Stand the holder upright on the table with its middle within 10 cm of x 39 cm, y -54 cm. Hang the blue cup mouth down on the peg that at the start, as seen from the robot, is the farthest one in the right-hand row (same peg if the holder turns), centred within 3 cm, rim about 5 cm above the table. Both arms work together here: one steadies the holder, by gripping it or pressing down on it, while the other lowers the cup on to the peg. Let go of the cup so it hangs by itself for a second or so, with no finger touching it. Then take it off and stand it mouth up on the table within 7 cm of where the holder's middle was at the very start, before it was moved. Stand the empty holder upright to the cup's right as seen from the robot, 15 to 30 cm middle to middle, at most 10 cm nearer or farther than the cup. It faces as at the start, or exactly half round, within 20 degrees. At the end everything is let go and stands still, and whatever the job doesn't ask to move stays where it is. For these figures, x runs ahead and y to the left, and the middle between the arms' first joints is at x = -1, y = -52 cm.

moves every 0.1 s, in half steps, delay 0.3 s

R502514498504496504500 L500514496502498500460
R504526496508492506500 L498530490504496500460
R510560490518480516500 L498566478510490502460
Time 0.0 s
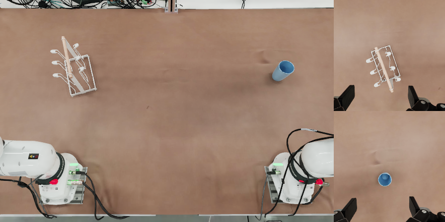C569 R659643417503600503600497491089e646593299 L385642417500600504600500498088e381594297

R514586478528470524500 L496594464514486502475
R520616462538458536500 L493628440520480502490
R523634446545452543500 L491650420524476504500
R521646436551448547500 L487662408526472506500
R519644436553448547500 L485668400528472506500
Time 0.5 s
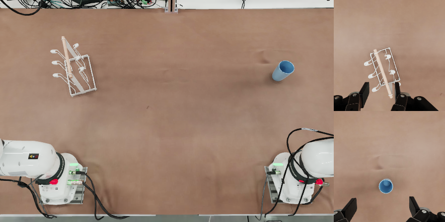C569 R661655420494599513600506505089e647592295 L386655418500600508600500502044e381593292

R509600448540462532500 L489614418520480506500
R502592460538464530500 L489612424522480506500
R490554480530474522500 L489560448516486506500
R492566484536468526500 L487582450520482506500
R500554492530476520500 L488554462516486504500
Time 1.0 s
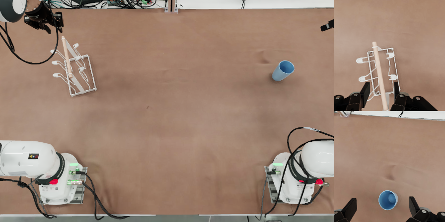C569 R668682412461587530589526538089e651591285 L385684406497598519599500516044e381591277

R508580490534468526500 L486578462518484504500
R508566496526474520500 L488552472514488504500
R512590494532466526500 L486574470516486506500
R510568502524474520500 L490548478512490506500
R518592498532466528500 L490560488510492504500
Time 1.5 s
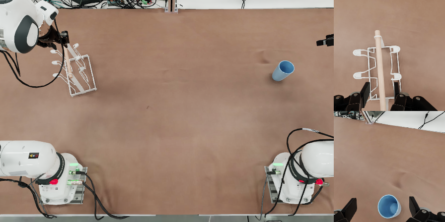C569 R668695407442573537575529560089e654592290 L384700400494596527597499524044e382591273

R528612498540458534500 L490572498510492502500
R532636498548450541500 L488574512508494502500
R538664498551446543500 L490576518504494502500
R524676506549444545500 L494560522
R506678514549442547500 L496542524
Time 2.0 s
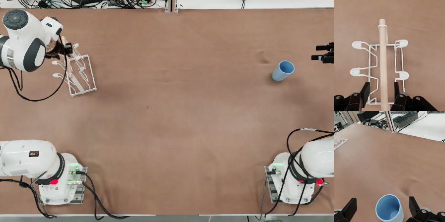C569 R668711402421551535552525582089e660602312 L382712397490594532596500529044e383591276

R484658522544450541500 L498522522
R470636528540456536500 L498508522
R466592530530470526500 L498500520
R468554528522480516500e540594522 L500496520
R482518524514490510500e528544502 L500494518
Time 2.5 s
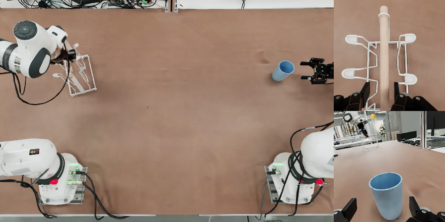C569 R667746400403519514515507599089e676633343 L381722398490595531596500530044e382591284

R494494516510494506500 L500496518
R508486506506496500500 L500496518
R512488500 L500496518
R508492496 L500498516
R504492494 L500500510
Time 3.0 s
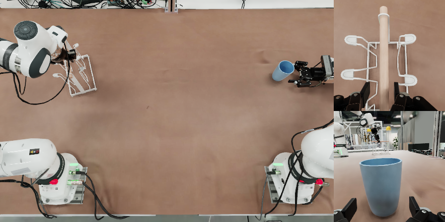C569 R663752404401512510510502599089e681648348 L381721399490594531595501530044e382591285

R504492494 L500500506
R504492496
R502492498
R502492498
R500494498
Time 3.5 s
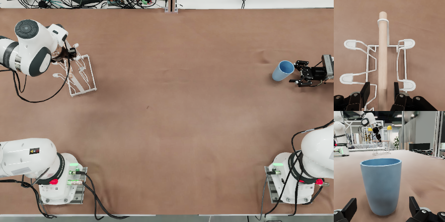C569 R663752403401512508508501600089e682648348 L381721401489594532595500530044e382592286

R498496500
hold
hold
R498502498
R498502496
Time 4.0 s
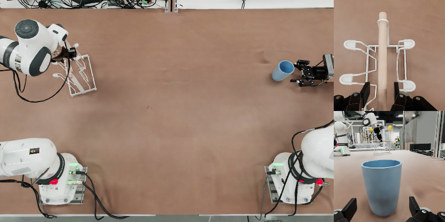C569 R664751403401512508508500600089e682647347 L381721401489594532595500530044e382592287

hold
R488504498
R478504500
R456506501
R438508503e488478498 L502500498
R430508505e486476498
R430504505
R452500501
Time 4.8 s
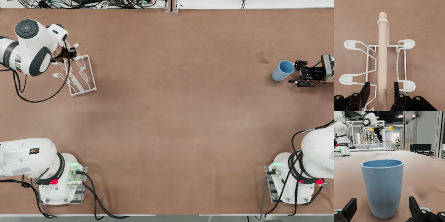C569 R658752403401512507508501600089e681646347 L381721401489594532595500530044e382592287

R472498498
R488498500500504500460e504488492 L500500498500500500460
R496498502500504500460e506492492 L500498498500500500460
R500498502500504500460 L500500498500500500460
R504496500500502500460 L500500498500500500475
